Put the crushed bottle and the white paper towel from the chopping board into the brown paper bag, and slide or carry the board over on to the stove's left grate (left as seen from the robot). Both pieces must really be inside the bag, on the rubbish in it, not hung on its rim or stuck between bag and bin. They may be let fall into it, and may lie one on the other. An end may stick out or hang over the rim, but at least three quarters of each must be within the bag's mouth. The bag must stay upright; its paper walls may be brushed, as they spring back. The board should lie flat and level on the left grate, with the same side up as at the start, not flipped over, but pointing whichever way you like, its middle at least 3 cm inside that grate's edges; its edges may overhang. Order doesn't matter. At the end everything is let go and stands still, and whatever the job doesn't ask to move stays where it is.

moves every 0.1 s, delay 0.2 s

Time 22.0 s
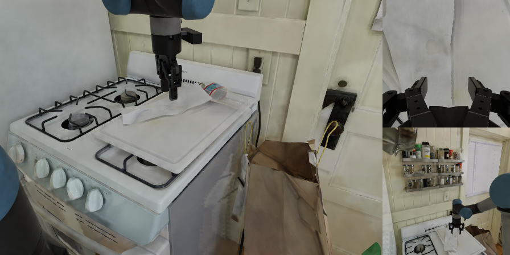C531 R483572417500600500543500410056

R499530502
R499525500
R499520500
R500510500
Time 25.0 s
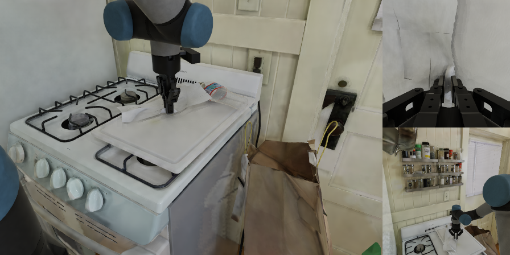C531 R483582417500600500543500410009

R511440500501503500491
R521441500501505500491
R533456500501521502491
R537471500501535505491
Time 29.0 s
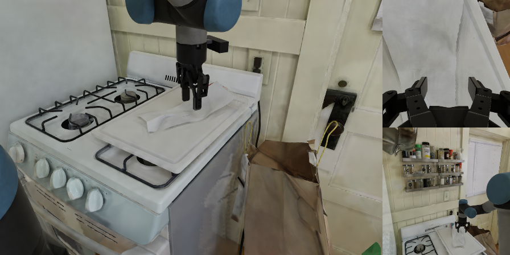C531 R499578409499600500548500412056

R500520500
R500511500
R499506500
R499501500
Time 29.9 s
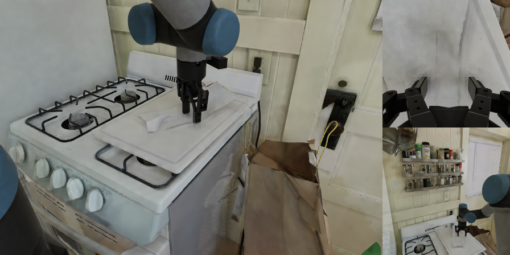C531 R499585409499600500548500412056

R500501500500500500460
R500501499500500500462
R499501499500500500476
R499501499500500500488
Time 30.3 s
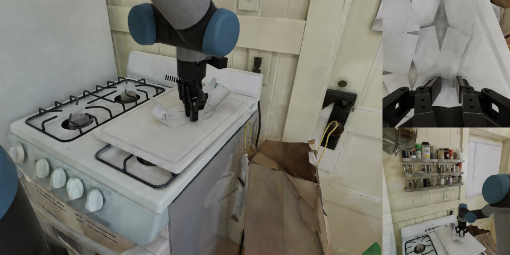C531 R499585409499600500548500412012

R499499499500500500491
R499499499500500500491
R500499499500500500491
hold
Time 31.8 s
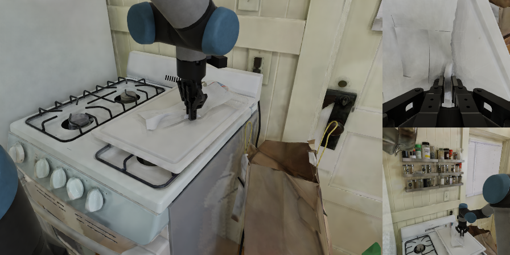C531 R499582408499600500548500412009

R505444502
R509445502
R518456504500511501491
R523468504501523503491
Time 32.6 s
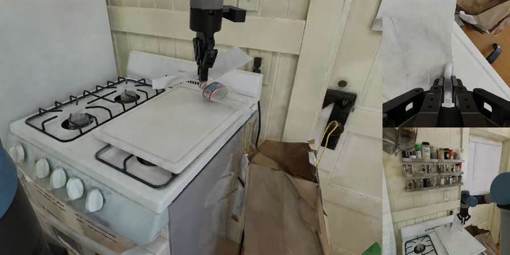C531 R510556410495600501512502401009

R542503507500542505491
R542505507501542505491
R541509507502542505491
R541511507504542506491
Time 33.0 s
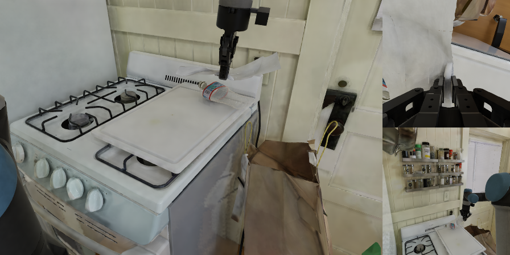C531 R524556412490599505460501408009

R541514507506541506491
R541516507509541505491
R541519508510541504491
R541522507510541504491
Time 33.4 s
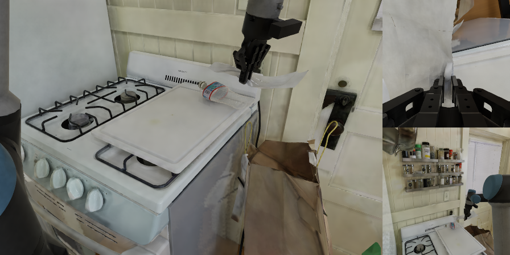C531 R539561414489598518419502441009

R539523507509539505491
R537524506509538505491
R528519505507529504491
R520515503505520502491
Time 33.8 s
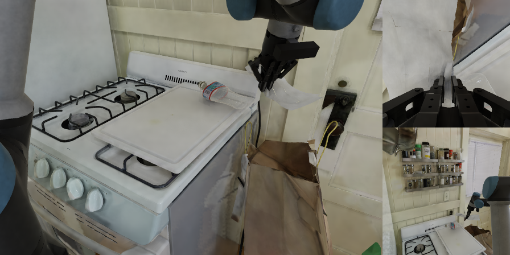C531 R553568417497594533401502488009

R509507502503509501491
R504504501501504501491
hold
hold
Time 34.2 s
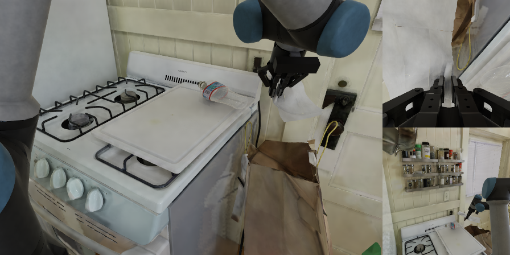C531 R558571417502593538400500506009

hold
hold
hold
hold
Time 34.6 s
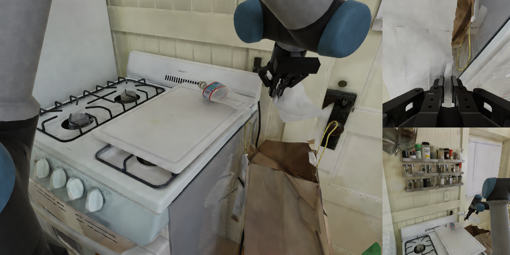C531 R558572417502593537400499506009

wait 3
R500508501
R500516501501500500491
R500534502502500500491
R500545502503500500491
R500558501504500500491
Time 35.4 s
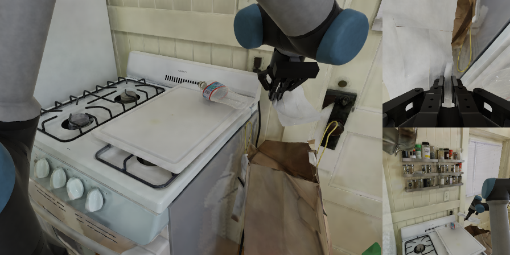C531 R558577418502592538400500506009

R500561500504500500491
R500559498
R499554496
R499551493
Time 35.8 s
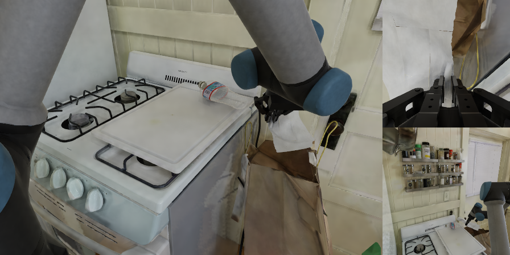C531 R559598418502590543400500506009

R499551492
R499542488497500500491
R499533486495500500491
R499523482491500500491
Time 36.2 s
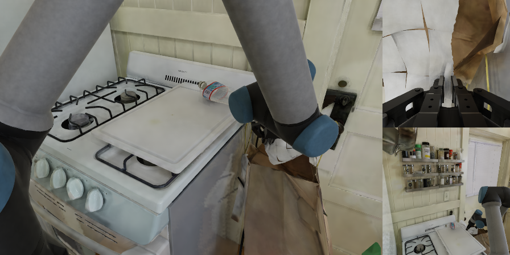C531 R559616416502591542400500506009

R499521481489500501491
R499516481489500501491
R499514482490500501491
R500507489494500500491
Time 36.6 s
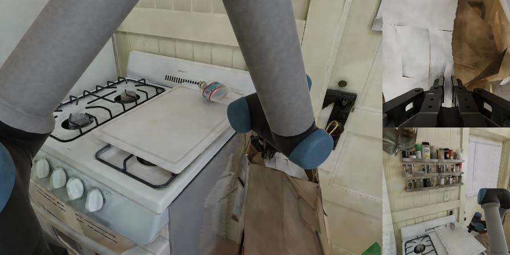C531 R558624409501596529400500506009

R500503495
hold
hold
hold
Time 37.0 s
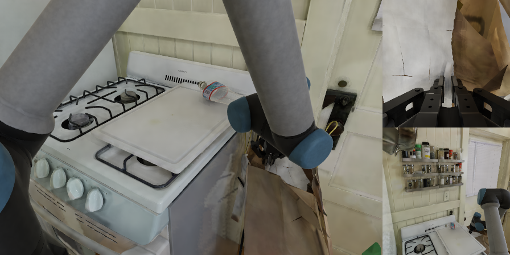C531 R558625407501597526400500506009

hold
R500501500500500500536
R500500500500500500536
R500500500500500500536
R500500500500500500523
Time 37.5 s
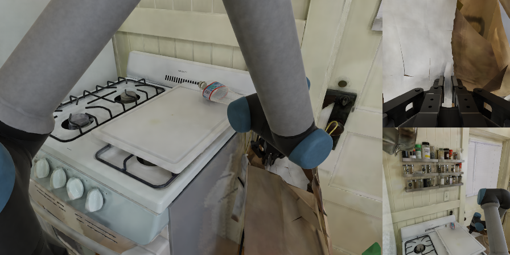C531 R558625407501597526400500506022

R500499500500500500510
hold
hold
hold
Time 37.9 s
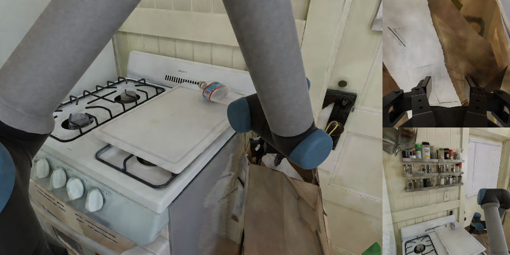C531 R558625407501597525400500506045

hold
hold
hold
hold
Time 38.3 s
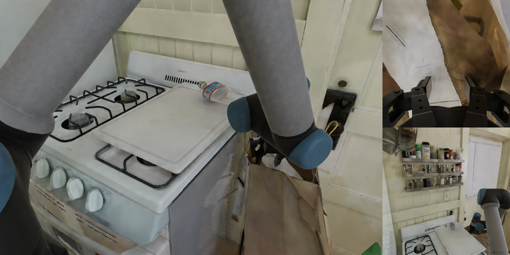C531 R558625407501597525400500506045

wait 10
R500492499
R500483498498500500500
R500462496495500500500
R500449495492500501500
R500434495491500501500
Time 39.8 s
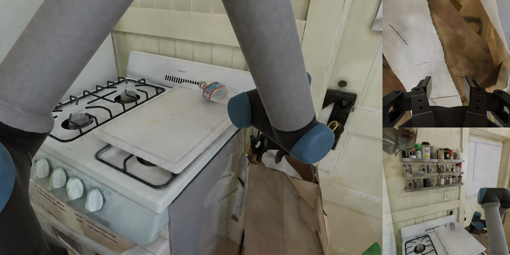C531 R558617406501598522400499506045

R500429495490500500500
R496426499490495499506
R493427503491491499506
R484431514492483500516
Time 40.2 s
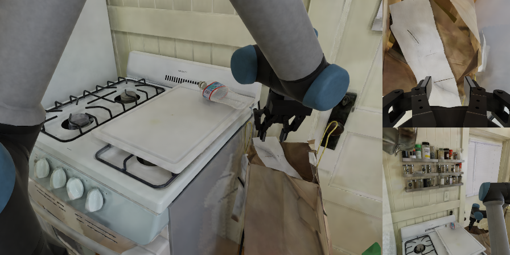C531 R557595404500599511400500505046

R478434520492479499511
R465455534495470499521
R456472541497465499512
R452494545499465500518
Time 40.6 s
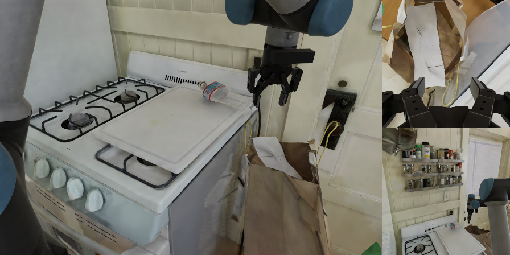C531 R549571411499600501402500479063

R454501542500469499508
R467507532500478500511
R476506523500484500500
R490504510500493500500
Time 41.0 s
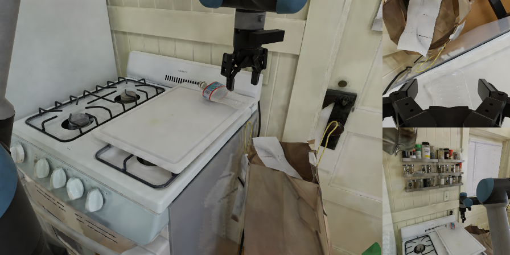C531 R532570426500600500418500442082

R496503504
R501503500
R501502501
R501502501
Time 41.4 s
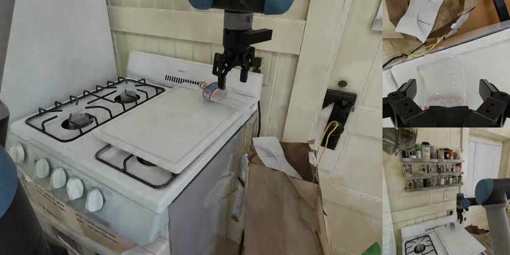C531 R530571428500600500422500437085

R501502500
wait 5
R500507503500498500500
R500514506500496500500
R500520506500497500500
R500521504
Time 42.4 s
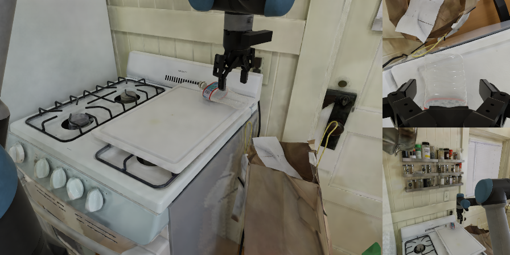C531 R530573429500600500423500436085

R499521501
R499521500
R498520500
R499519500
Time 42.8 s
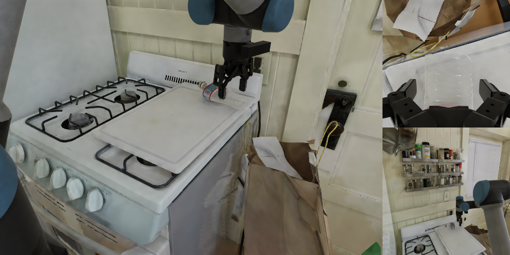C531 R530581430500600500424500435085

R498512500
R498505500
hold
hold
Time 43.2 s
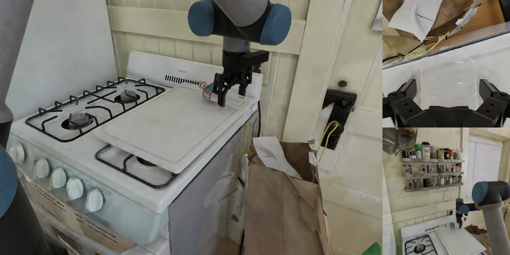C531 R530585430500600500424500435085

hold
R499501499500499501460
R499501499500499501460
R499500500500499500460
R500500500500500500460
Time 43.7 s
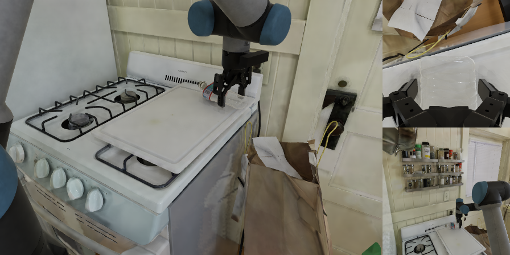C531 R530585430499600500424500434066

R500500499499500500460
R500500499500500500460
R500500500500500500460
R501500501500500500460
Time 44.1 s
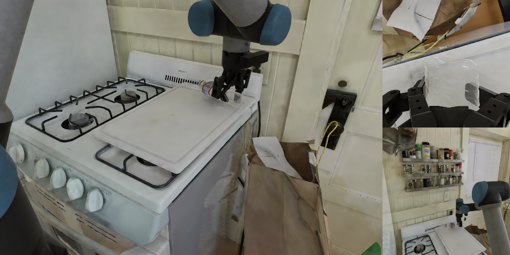C531 R530585430499600500424499435050

R501499500500500500460
R501499500500500500460
hold
hold
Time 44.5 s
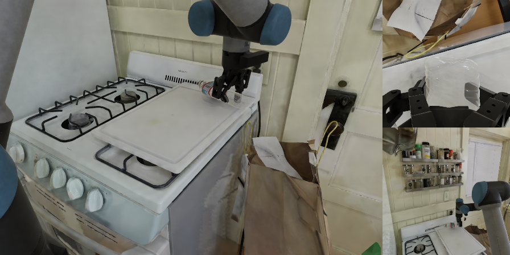C531 R530586430499600500424499434050

hold
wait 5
R499492499
R498484497
R498467492
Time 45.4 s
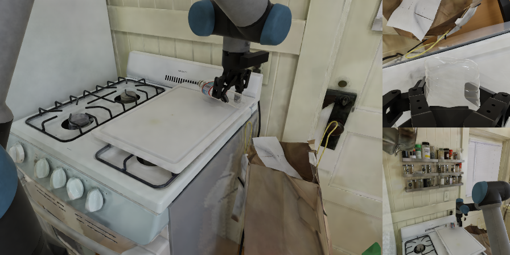C531 R530585430499600500424499434050

R499456488
R513459476500509499490
R527470467500518499490
R540488458500525500490
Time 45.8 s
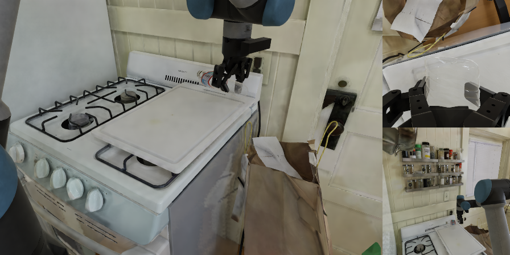C531 R530572426499600500423499436049

R543498457500525500490
R544510459500529500490
R543516462500534500490
R540523466500536500490
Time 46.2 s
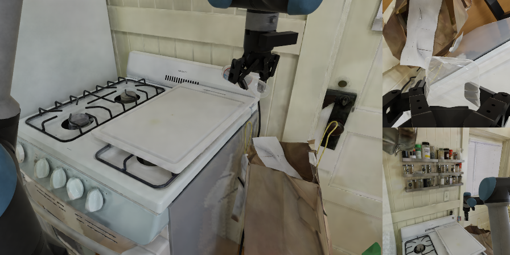C531 R545570411500600500407500464049

R537526469500536501490
R527523477500527501490
R519517483500519501490
R509509492499508500490
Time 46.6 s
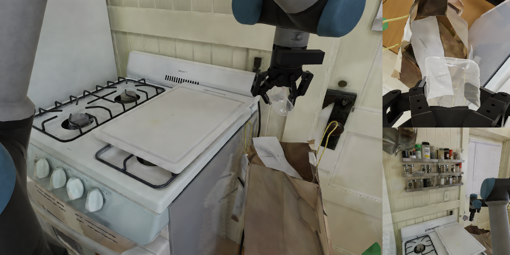C531 R559577400499600501400499508049

R504505497499504500490
R500503500
R499503500
R499503500
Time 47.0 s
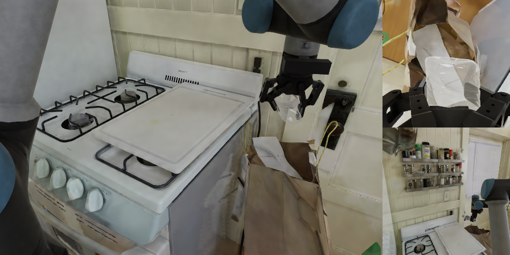C531 R562579398500600500401500515049

R499503500
R499502500
hold
hold
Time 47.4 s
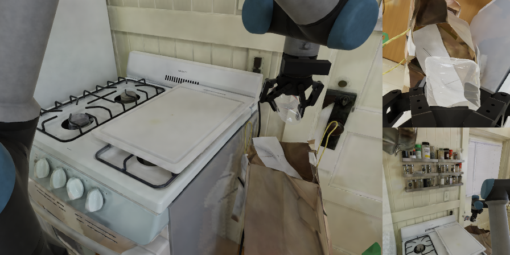C531 R561580398500600500401500515049

hold
R499510500501500500490
R499519500
R498540500504500500490
R497554500505500499490
R496562500506500499490
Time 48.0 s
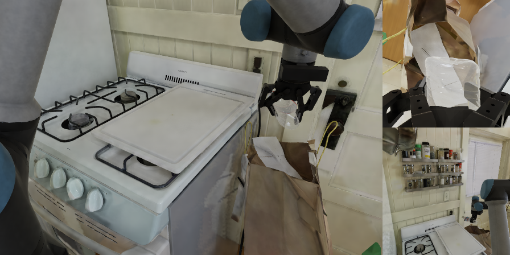C531 R561589398500600503401500515048

R497559500505500499490
R499548500504500500490
R499540499
R500530499
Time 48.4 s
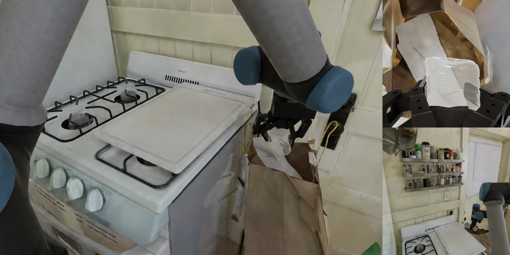C531 R560607398501600508401500515048

R500526499
R501514500
R501506500
hold
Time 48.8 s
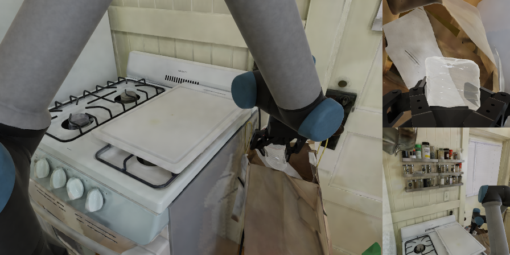C531 R560617398501600509401500515048

hold
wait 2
R501499500500500500537
R500499500500500500537
R500500500500500500537
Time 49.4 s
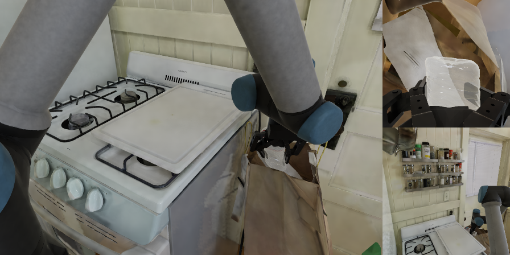C531 R560617398501600509401500515048

R500500500500500500528
R500500500500500500515
R500499500
hold
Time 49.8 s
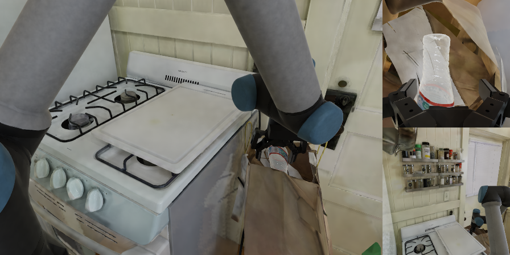C531 R560617398501600509401499515085

hold
hold
hold
hold
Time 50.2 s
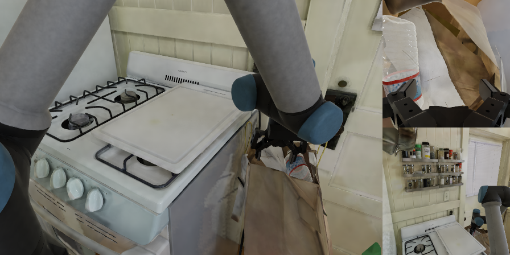C531 R560617398501600509401499515085

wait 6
R500492500
R500484499
R498467499499499500500
R496455498498498500500
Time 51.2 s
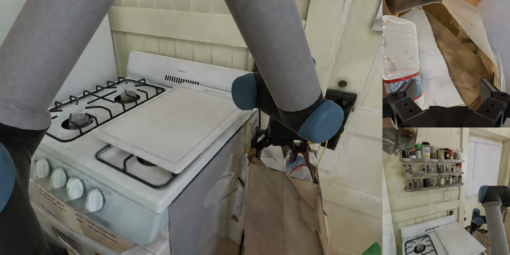C531 R560614398501600509401499515085

R489450497496483500500
R483453496495468499500
R475464495494456499500
R470472493495456499500
